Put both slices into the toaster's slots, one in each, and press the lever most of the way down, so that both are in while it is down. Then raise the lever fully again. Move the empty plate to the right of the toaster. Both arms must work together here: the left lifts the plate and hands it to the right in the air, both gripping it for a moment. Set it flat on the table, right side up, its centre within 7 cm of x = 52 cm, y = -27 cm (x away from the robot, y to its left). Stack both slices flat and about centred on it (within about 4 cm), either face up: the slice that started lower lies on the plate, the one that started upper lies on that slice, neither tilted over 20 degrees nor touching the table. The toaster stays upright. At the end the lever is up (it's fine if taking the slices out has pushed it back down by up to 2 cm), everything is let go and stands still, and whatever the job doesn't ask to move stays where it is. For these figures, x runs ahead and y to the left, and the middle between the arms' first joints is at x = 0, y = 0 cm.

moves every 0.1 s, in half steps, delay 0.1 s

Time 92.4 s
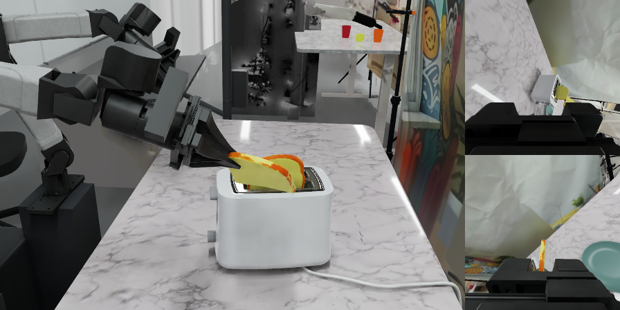C524 R504575407594532491470571436008 L469577508579552468537417458030

R492500453534508481492
R492506451534508481492
R494508451534508481492
R494514449536508479492
R497498466526504482492
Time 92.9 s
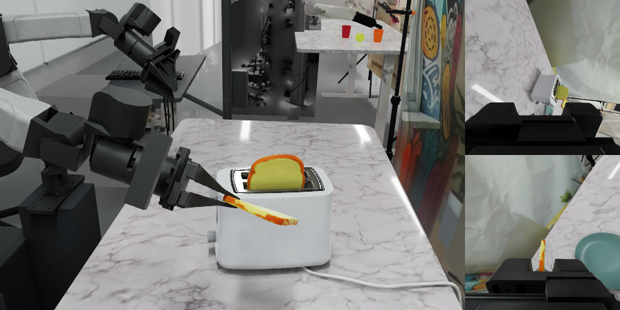C524 R503586396594533488466582455008 L469577508579552468537417458030

R501504468526504482492
R503514466526506482492
R502540456529508486492
R501538462523506492492
R501540462525506492492
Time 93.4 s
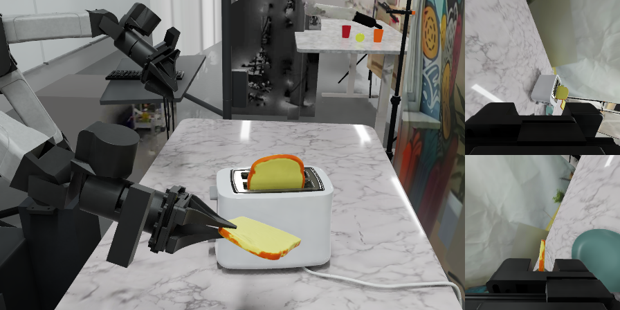C524 R502594388594531486466590472008 L469577508579552468537417458030

R501534466527508488492
R501538460529510486492
R500554456533512491492
R499556458535514491492
R499542466531512488492
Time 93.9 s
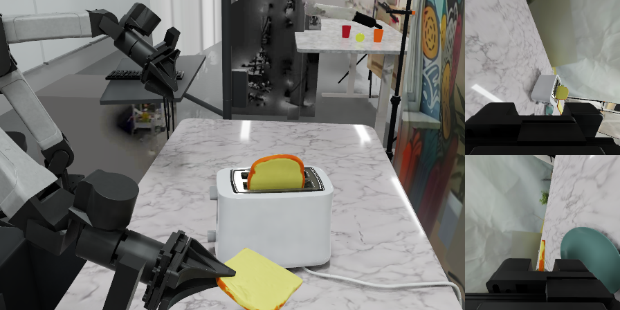C524 R501608380592534483464593491008 L469577508579552468537417458030

R500530474529512488492
R502520480527510488492
R503514484525510488492
R501512486521508488492
R499508488515506491492
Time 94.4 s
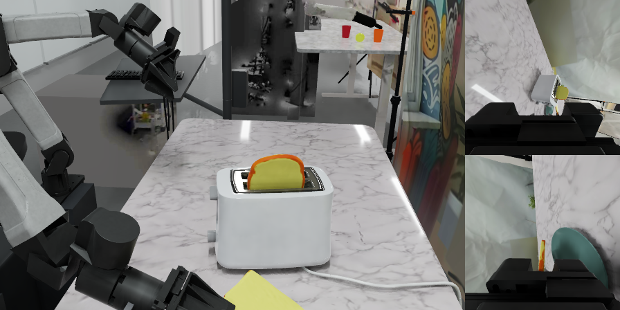C524 R501618376591537481465593510008 L469577508579552468537417458030

R499504488509504491492
R501502490505502492492
R499504492503502492492
R499510492502502494492
R497512492502502494492
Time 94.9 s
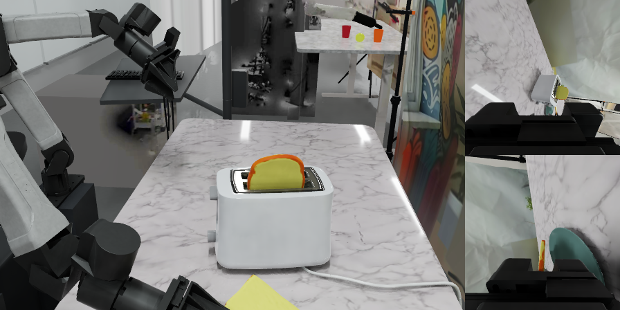C524 R501621376591536481466593516008 L469577508579552468537417458030

R499510492
R497502492
R497496492
R499492492
R499492492
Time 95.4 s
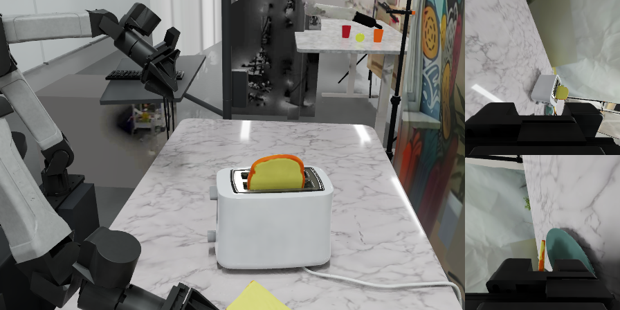C524 R501623376591536481467593517008 L469577508579552468537417458030

R496494494
R496496494
R496496494
R498498496
hold
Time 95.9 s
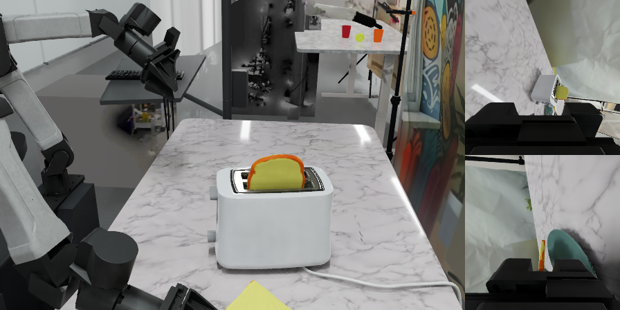C524 R501622375592535480469593517008 L469577508579552468537417458030

hold
hold
hold
hold
hold
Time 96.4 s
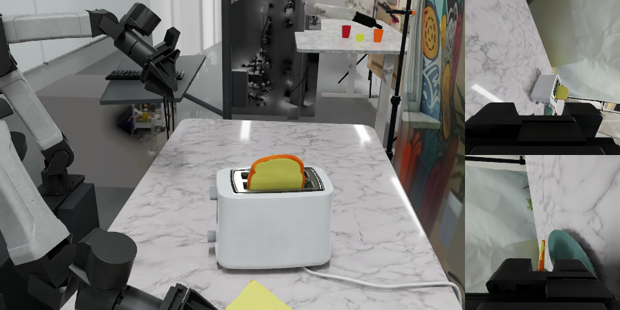C524 R501622375592534480469594517008 L469577508579552468537417458030

hold
R498512498500498504492
R494522496499496508492
R493534493497494510492
R491542491497494512492
R494536494495494510507
R498526498495496508500
R502506500496496504514
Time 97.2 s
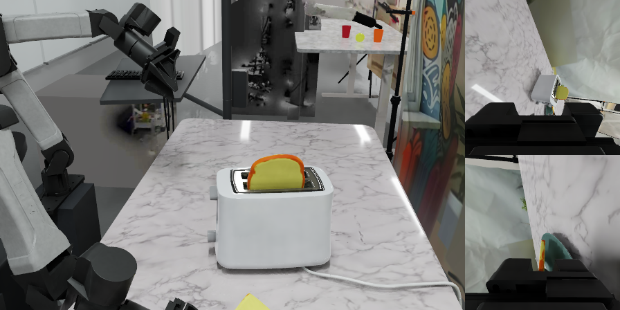C524 R500628373591538482465592517008 L469577508579552468537417458030

R504494500496498502511
R506504500497496518513
R506514500497494534500
R506518502498494546512
R504518504500492552506
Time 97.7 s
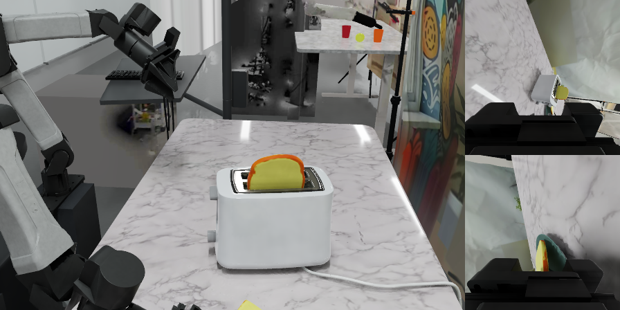C524 R500631373587546484456588517029 L469577508579552468537417458030

R493524507500492556511
R487528507499492560506
R477532512499494558509
R470540518499494558505
R450540524500494548500
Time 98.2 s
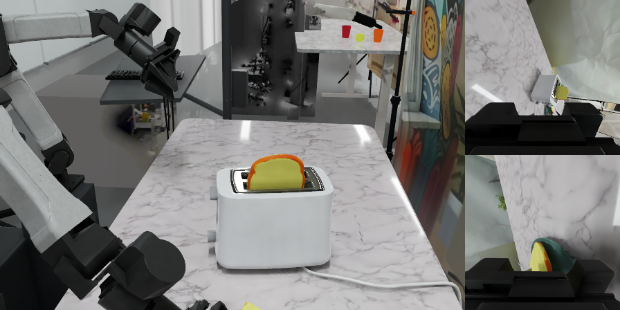C524 R503631372573567487435574516044 L469577508579552468537417458030

R434534525501494536500
R428508522500496526500
R432476519497496516500
R453438512494496506500
R463426509494496502500
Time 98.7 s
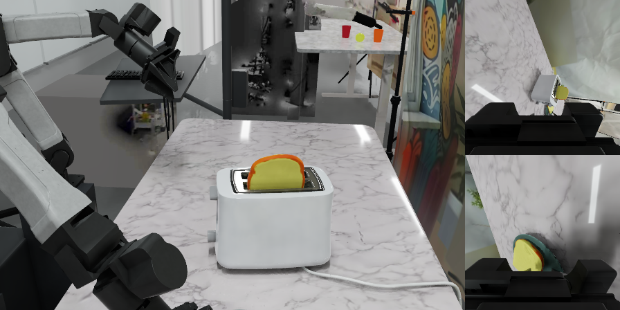C524 R494635376560579491422561517045 L469577508579552468537417458030

R475446506494498502500
R482468505496498504500
R486484503496498506500
R488486503496498506500
R490484501496498504500
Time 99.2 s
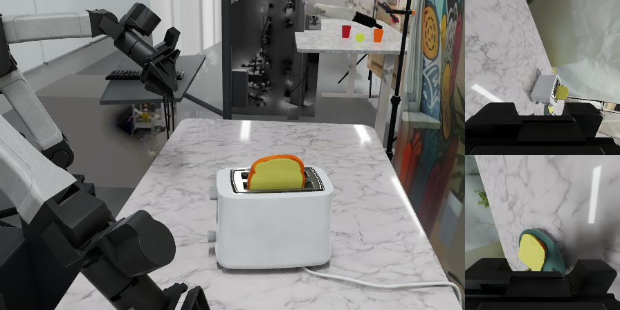C524 R491629377560579491423561516045 L469577508579552468537417458030

R492482501494498502500
R496480500494498500500
R500478498494498498500
R502482498
R504490498
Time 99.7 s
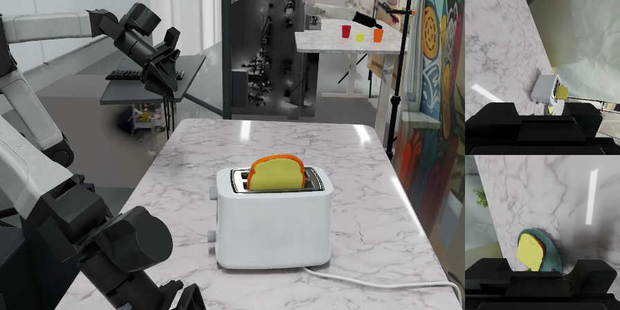C524 R489628376559580490421560515045 L469577508579552468537417458030

R504496498
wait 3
R503490514494494498500
R504480528488488495500
R504464546481478490500
R505452563473468486500
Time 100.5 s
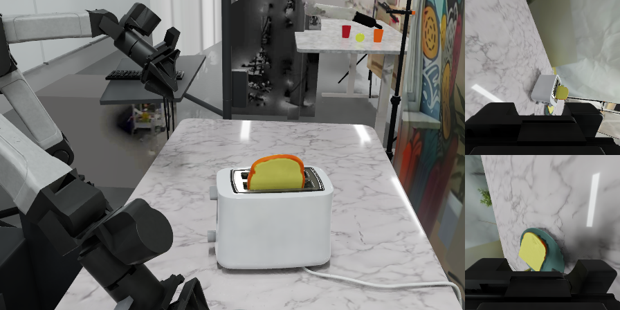C524 R490625378561579488422562510045 L469577508579552468537417458030

R503452566469464485495
R499462562465462487495
R498474556465464487495
R496480552465464489500
R498480550465466489500
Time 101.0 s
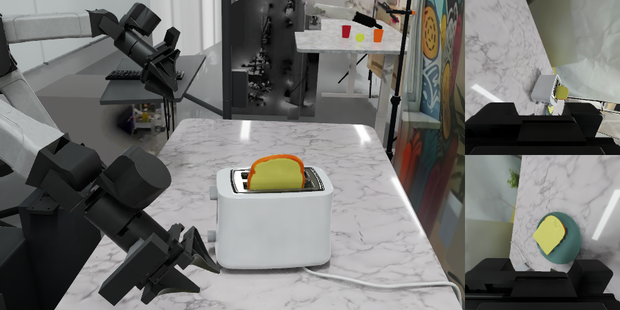C524 R492613390571569490430569480040 L469577508579552468537417458030

R500476548465464487500
R502472550463464485500
R504470550463464485500
R503470556463464485494
R505468559463462485495
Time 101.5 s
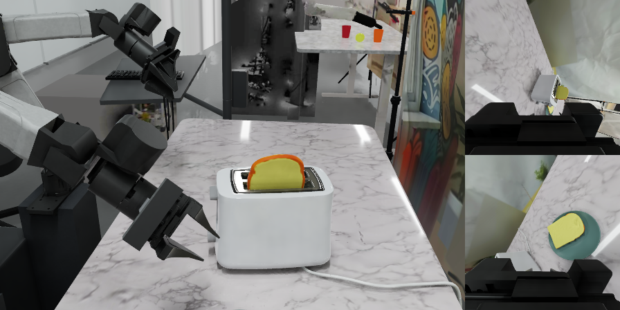C524 R492606400579561494444567450037 L469577508579552468537417458030

R511462563463462483500
R515452563463462481500
R523442568464464479500
R526434572464464477500
R526434574464464477500
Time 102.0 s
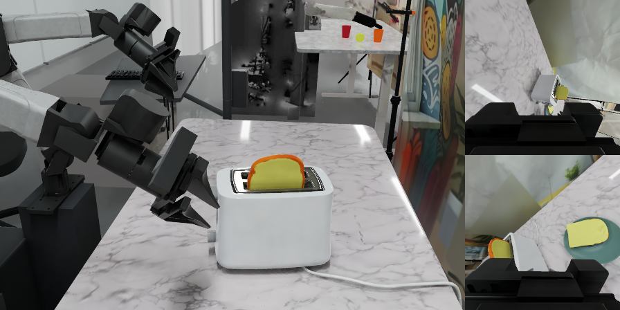C524 R494599414584554503466557425035 L469577508579552468537417458030

R526442574463464481500
R527460566463466485500
R526480554467470489500
R521508542470476498500
R519528534470478500500
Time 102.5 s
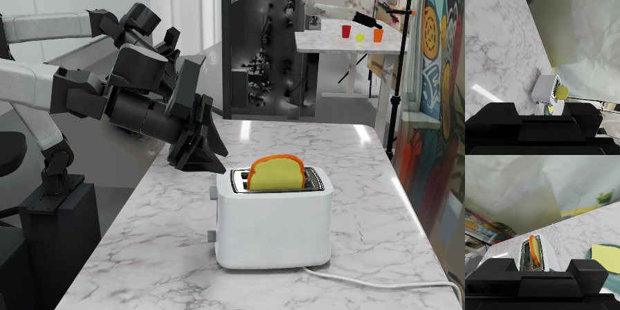C524 R499582428590541513493544410035 L469577508579552468537417458030

R520532530472478500500
R518528528474478500500
R518524522480482500500
R518524520488486501500
R521530518492488503500
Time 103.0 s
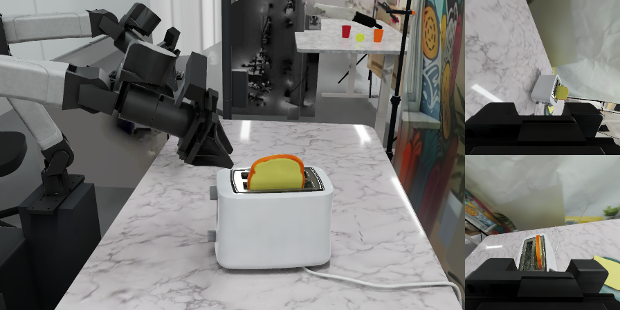C524 R501581432590540516504530405035 L469577508579552468537417458030

R522536520494490504500
R524536520496490504500
R520534520496492504500
R518526520498492502500
R515520517500494500500
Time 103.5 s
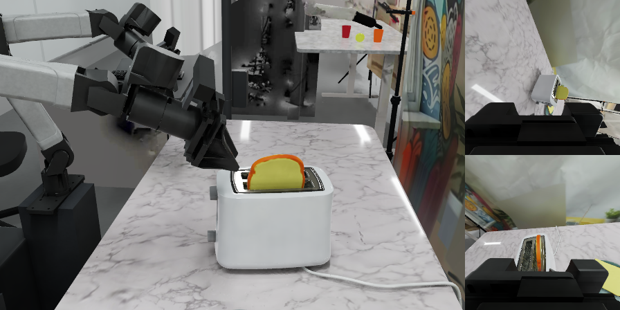C524 R504584432589541517507526404035 L469577508579552468537417458030

R513520517
R513520517
R511520515
R511520515
R509520515
R505516510
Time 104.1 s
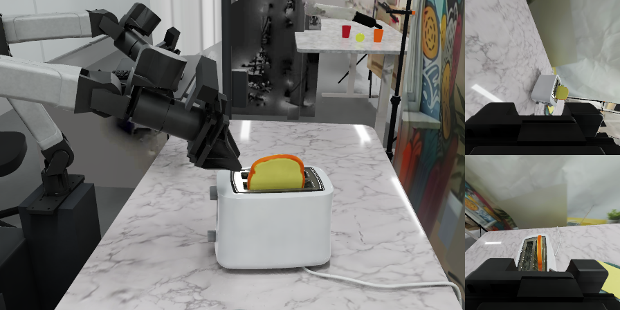C524 R505585433589541519508526404035 L469577508579552468537417458030

R502508504
hold
hold
R498502498
R498504498
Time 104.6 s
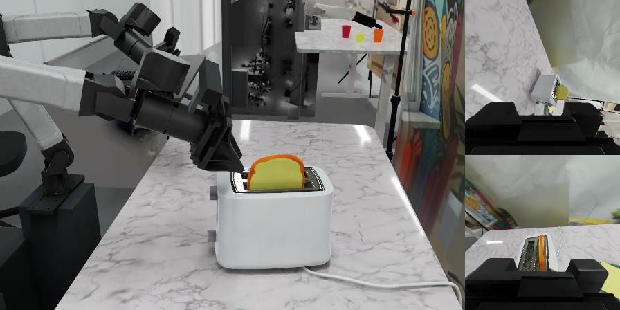C524 R506586435589540520510526404035 L469577508579552468537417458030

R498504496
R498504498
R498504498
R498504498
R498504498
R498504498
R504510500498498504500
R512514501494496504500
R528520506496496504500
R543522510
R545514512
R543506511
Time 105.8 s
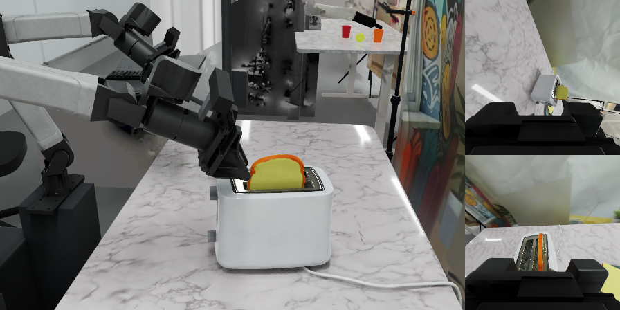C524 R509591436588543521510524404035 L469577508579552468537417458030

R531494509
R526486506
R518482503500500494494
R516482503500500494494
R514482503500500494483
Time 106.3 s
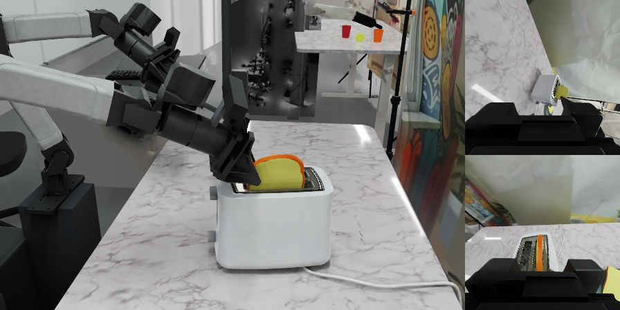C524 R513593437587544521510524404028 L469577508579552468537417458030

R514484501500500494486
R512482501500500494488
R512484499
R510474497500502496490
R509466493500502496491
